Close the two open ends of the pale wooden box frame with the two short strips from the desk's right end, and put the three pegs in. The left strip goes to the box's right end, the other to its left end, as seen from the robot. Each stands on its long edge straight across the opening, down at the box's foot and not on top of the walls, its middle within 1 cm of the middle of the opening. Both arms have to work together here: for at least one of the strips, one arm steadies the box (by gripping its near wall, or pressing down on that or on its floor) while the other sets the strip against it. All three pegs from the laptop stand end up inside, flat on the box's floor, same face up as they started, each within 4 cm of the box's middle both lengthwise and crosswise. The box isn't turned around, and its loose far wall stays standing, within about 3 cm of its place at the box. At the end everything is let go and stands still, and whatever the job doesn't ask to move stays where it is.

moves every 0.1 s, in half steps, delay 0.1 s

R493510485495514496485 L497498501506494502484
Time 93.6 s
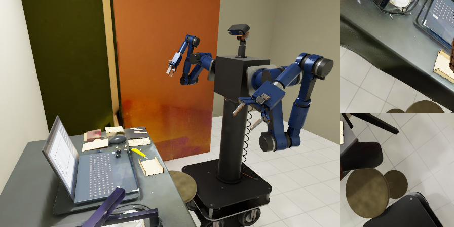C520 R493580690453584474526542587075 L562580439429565474437456564075

R487522472488530491485 L494496506509490505485
R485534465484546486489 L489500519519484507489
R483540458479554482500 L480500531529478508500
R485544460487552483500 L480512537538476505500
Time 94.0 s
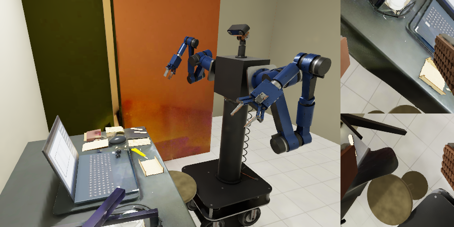C520 R488585680452584475554550568058 L559578442427563475433442547059

R483544458495550483500 L475518544545476506500
R483544458503540486500 L473524545551474506500
R485542460507532488500 L470526542556470505500
R485540458507530488500 L467530539561466503500
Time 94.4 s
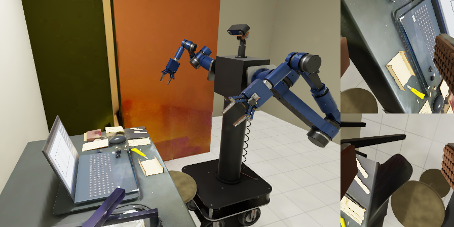C520 R483593670454588488577546543059 L551580451426566484433426505059

R484540456507526486500 L461532537564464504500
R482540451504534484500 L458538534570458502500
R480542448499544485500 L456544529574454501500
R477546441497550486500 L450542533576454502500
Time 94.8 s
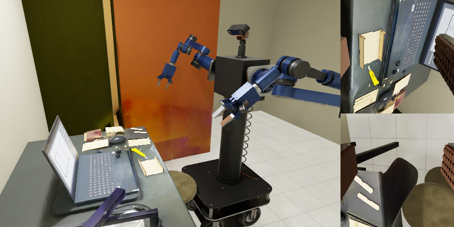C520 R479601659462593499591537518059 L540585457425566496446435446059

R474548435497556486500 L453548530579452499500
R477548434497556486500 L450544533577452500500
R475548434494556487500 L454544532577452498500
R475548434493558489500 L455540535577452498500
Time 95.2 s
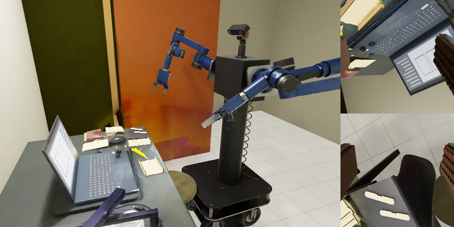C520 R473609647472596508594529480059 L530592461423564505473474407059

R475548434493560491500 L458540534580450497500
R475548434493560491500 L459536536578452496500
R475546434493560491500 L461538533579450494500
R475546434490560492500 L462534533577448494500
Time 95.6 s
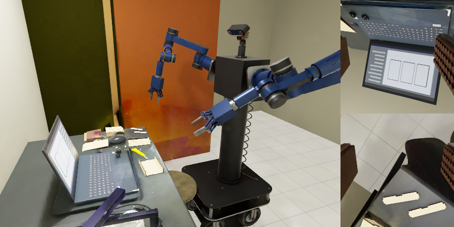C520 R466620631485598511572518433059 L519599467420559511516539410059

R475546434490560492500 L464534534577448492500
R475546434490560492500 L464532534578450490500
R475546434490558492500 L464532534578450490500
R476544436489558494500 L464532534576448489500
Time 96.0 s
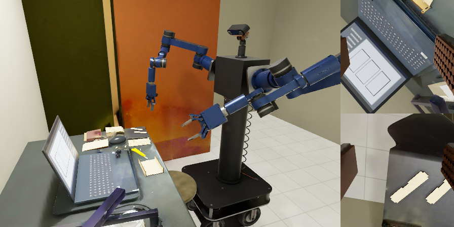C520 R459630616495600507535508407059 L511606472418556512548578460059

R476544436488558493500 L466532536574448489500
R484534451491544495500 L463534538575448487500
R489524466495532496500 L460536539575448487500
R496512482497516497500 L459538538573444486500
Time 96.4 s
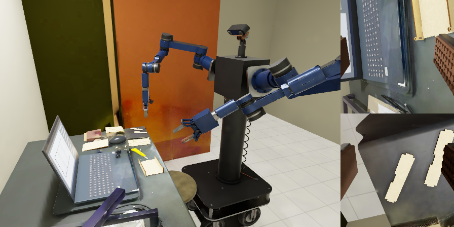C520 R455637605500600500502500400059 L503613477419557509557576530059

R501504496 L458542540569444485500
L452544544567440484500
L448544543565438485500
L444542548560436488500
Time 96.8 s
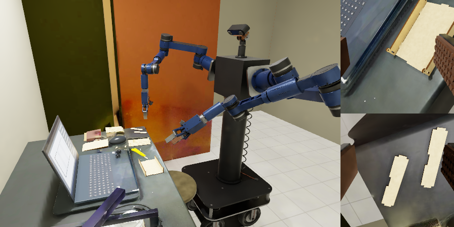C520 R455637605500600499500499400059 L492623482423563501534540585059

L442540547555432488500
L453530553545440493500
L463524550534446495500
L477516541522462497500
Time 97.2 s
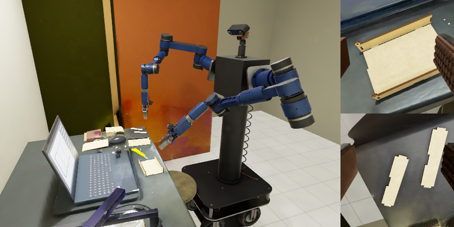C520 R455637605500600499500499400059 L483630488428569489493509599059

L487508536515476499500
L495502519507488498500
L498498512
L500498506
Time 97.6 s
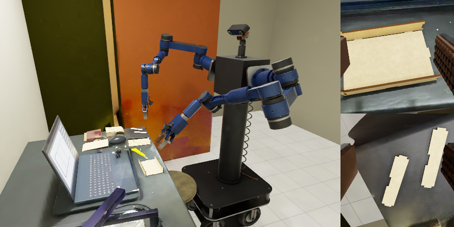C520 R455637605500600499500499400059 L480632493432571484477500597059

L501500504
L501500504
L502498505
L501500503
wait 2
L483502513501504503510
L463506527501506504510
L434514548499508508508
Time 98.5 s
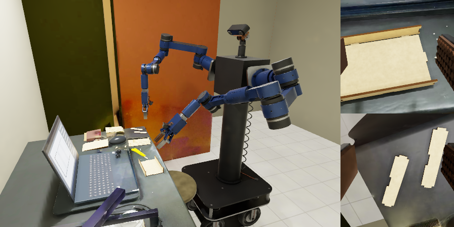C520 R455637605500600499500499400059 L476632495430570485479500598067

L412518568498510510500
L404520576498512510500
L404520578500512511500
L402522577500512511500
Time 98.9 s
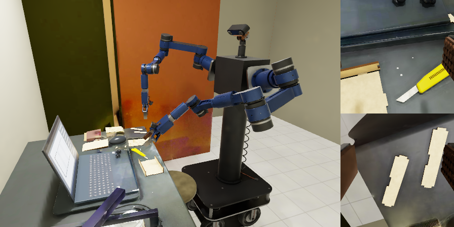C520 R455637605500600499500499400059 L456635509424564490487499599068

L402522577498512512500
L413520571498510510500
L422518563499508508500
L443512545498506506500
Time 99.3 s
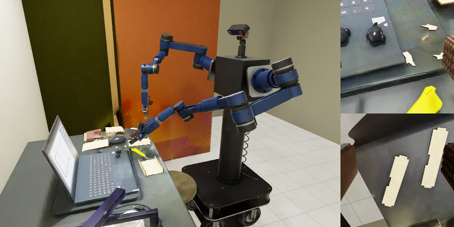C520 R455637605500600499500499400059 L437639523418558496494499600068

L465508532499504504500
L484504515
L496502505
hold
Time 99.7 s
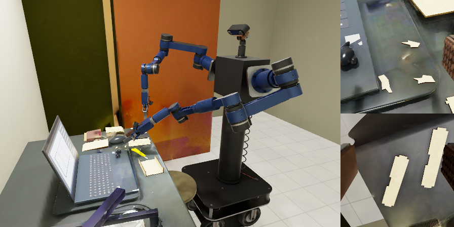C520 R455637605500600499500499400059 L432640527417556497496500600068

hold
hold
L496508501501490498460
L493516502501482496460
L490526511503474492462
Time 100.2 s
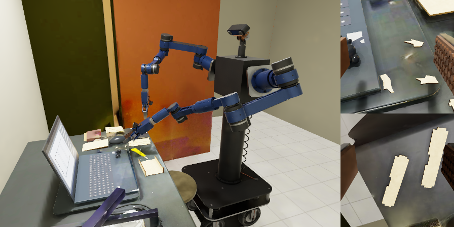C520 R455637605500600499500499400059 L431642527419557491489500599039

L484532509502468490481
L488522515503476492500
L493514512502482494500
L502518505501490496500
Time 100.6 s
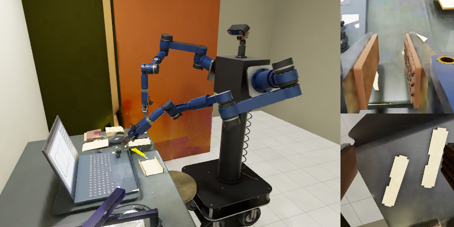C520 R455637605500600499500499400059 L429647527425562477470499595019

L509520503
L507514498
L502504501
hold
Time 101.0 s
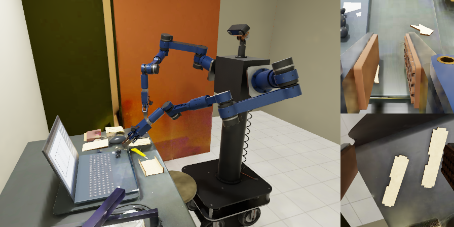C520 R455637605500600499500499400059 L430650528426563476469499595019

hold
L504506495499500497487
L510512489499500496487
L506512494501500496493
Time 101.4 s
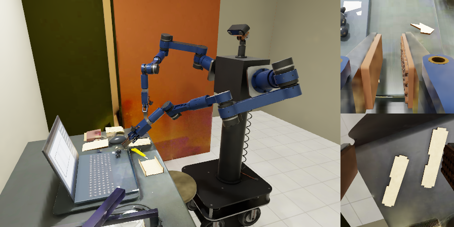C520 R455637605500600499500499400059 L431651527427564476469500595001

L501510496501500498505
L501508498500500500505
L500508500500500500505
L500506500500500500505
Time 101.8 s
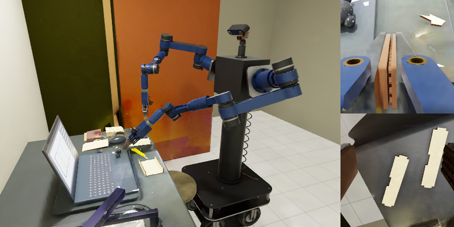C520 R455637605500600499500499400059 L431653526427564476469500595000

L499506502500500500505
L500504500500500500505
L500500500500500500505
L500500500500500500505
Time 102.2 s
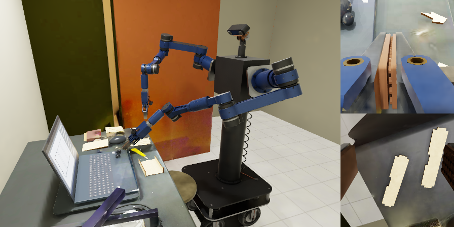C520 R455637605500600499500499400059 L431653526427564476469500595000

L499500502500500500505
L500502500500500500505
L500502500500500500505
L500502500500500500505
L500502500500500500505
L500500500500500500505
L500500500500500500505
L495502507500500500505
L491502512500500500505
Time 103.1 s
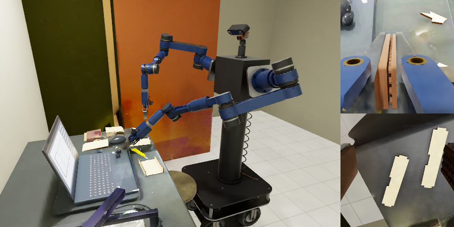C520 R455637605500600499500499400059 L430653526427564476469500595000

L490500516500500500505
L489500517500500500505
L489500519500500500505
L489500517500500500505
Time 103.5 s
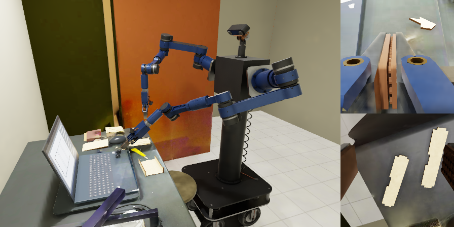C520 R455637605500600499500499400059 L428653529427564476469500595000

L496490511500500500505
L500478506500500500505
L496478499499506502520
L493482495501512504520
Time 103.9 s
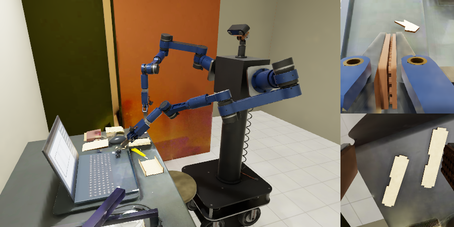C520 R455637605500600499500499400059 L427651532426564478471500596007

L491490488501514504514
L490496488499514502500
L500508489500508500500
L508518490501502498500
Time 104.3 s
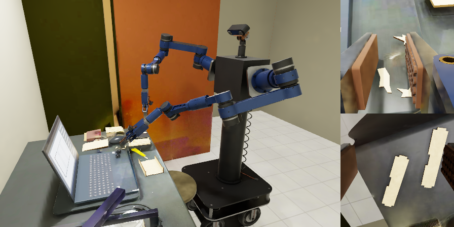C520 R455637605500600499500499400059 L426650530424563484479500598020

L506514496
L501504498
hold
hold
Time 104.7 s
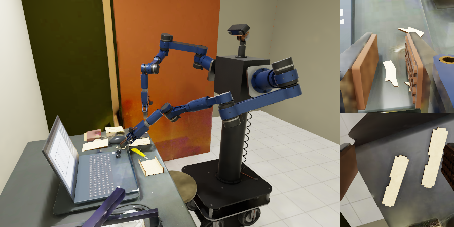C520 R455637605500600499500499400059 L427651529424563484479499598020

L502504501
L505510504499498497500
L506512500
L504510501
L503508499
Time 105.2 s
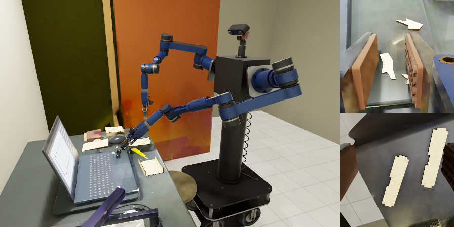C520 R455637605500600499500499400059 L427654530425564484479500598020

L503506499
L503506499
L501506498
hold
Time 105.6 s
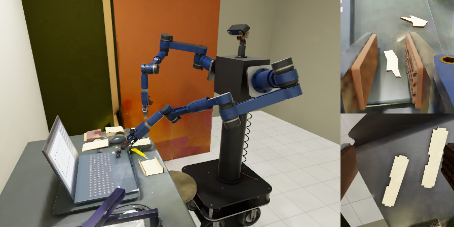C520 R455637605500600499500499400059 L427654529425564483479500598020

hold
hold
hold
L500500500501500498487
L500500500501500498487
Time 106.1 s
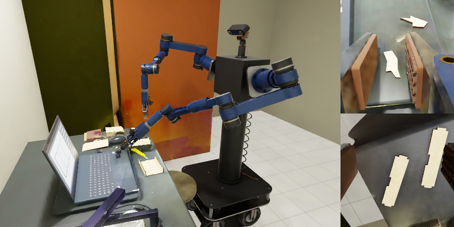C520 R455637605500600499500499400059 L427654530425564484479500598016

L500500500500500500492
hold
hold
hold
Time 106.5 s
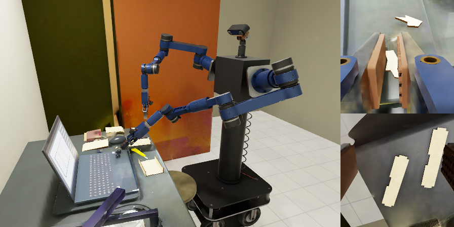C520 R455637605500600499500499400059 L427654530425564484479500598009

L503496499
L503492499
L499486497
L498482499
L500488500
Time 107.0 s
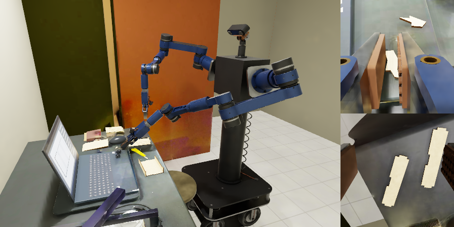C520 R455637605500600499500499400059 L428652529425564484479500598009

hold
hold
hold
L513486498
L529472498
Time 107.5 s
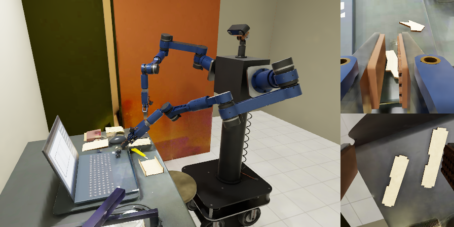C520 R455637605500600499500499400059 L429651530426565484479500598009

L548478460
L565488426500502500500
L572498401
L575498398
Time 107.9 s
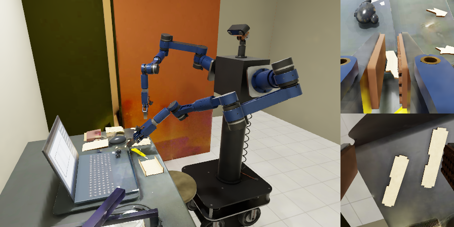C520 R455637605500600499500499400059 L440647521425564485480500598009

L579500394
L581500395
L579500394
L578500396
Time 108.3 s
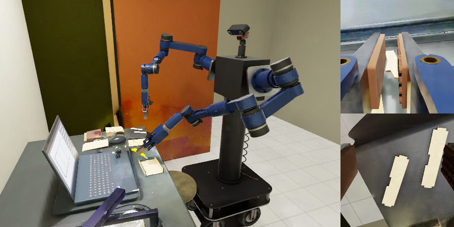C520 R455637605500600499500499400059 L456647500425564485480500598009

L569504410
L558506423
L537522452
L518538473
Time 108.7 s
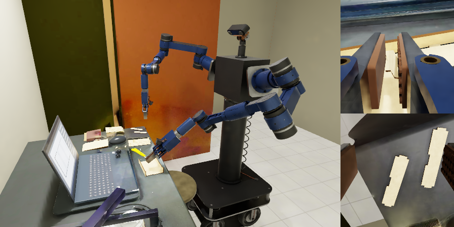C520 R455637605500600499500499400059 L469648483425564484480500598009

L507542492
L503540497
L502524501500498500508
L502510501500498500508
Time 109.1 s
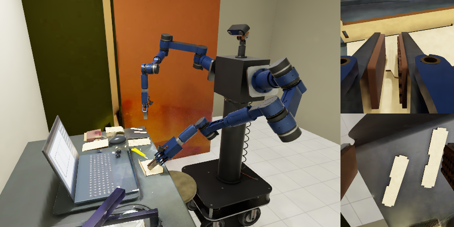C520 R455637605500600499500499400059 L471656481425565484479500598010

L499502502500500500506
hold
hold
hold
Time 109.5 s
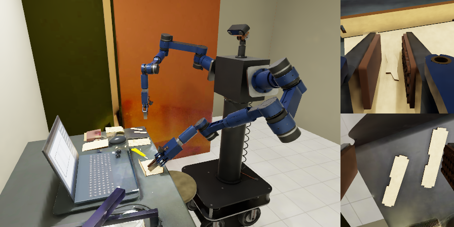C520 R455637605500600499500499400059 L471656481425564483479500598015

L499476502
L499450502
L473448539501514498505
L447458576501528496505
L432470601501534496500
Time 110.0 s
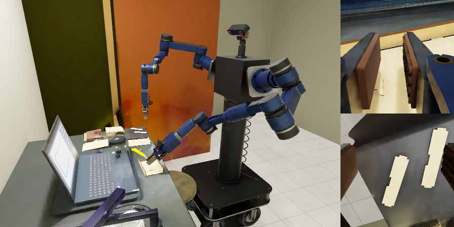C520 R455637605500600499500499400059 L466648489425566491489500599019

L426482611501538498500
L424488617501540498500
L424490615501538498500
L424486615504536501500
